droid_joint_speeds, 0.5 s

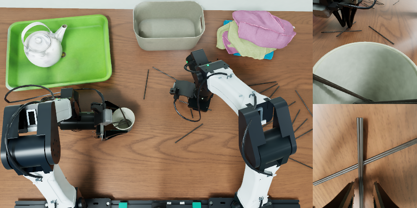R joints 19 118 79 -51 0 -55, 352 -135 19, 0 0 -100, 96 -29 0, 18. L joints 6 114 48 -37 76 103, 274 118 63, 6 -97 -23, -100 -6 0, 67. Camera 44 39 904, 33 -3 -94, -1 -100 3

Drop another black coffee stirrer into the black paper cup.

[0.00, 0.06, -0.02, 0.04, 0.00, 0.00, 0.80, 0.00, 0.00, 0.00, 0.00, 0.00, 0.00, 0.28]
